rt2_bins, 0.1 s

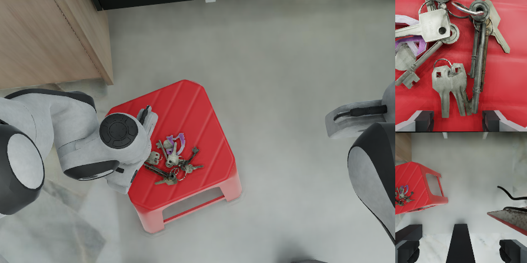R 330 -256 442, -1 0 -100, -1 -100 0, 78. L 408 169 16, -1 -1 -100, -88 47 0, 45. Camera 210 48 1157, 20 -3 -98, -13 -99 0

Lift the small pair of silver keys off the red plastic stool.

0 128 128 128 128 128 128 1 128 128 128 128 128 128 110
